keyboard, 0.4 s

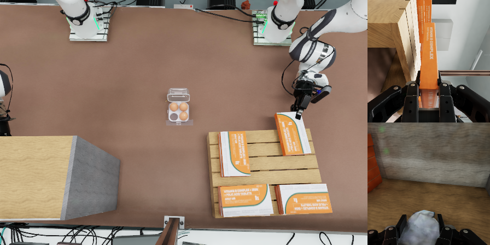R -631 798 102, 19 39 -90, -98 1 -21, 51. L 491 899 321, -38 -1 -93, 1 -100 1, 25. Camera 1040, 0 95 32, 100 0 0

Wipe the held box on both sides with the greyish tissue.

R> d4 r10 w71 q4 x40 L> a78 r77 w21 e8 x25
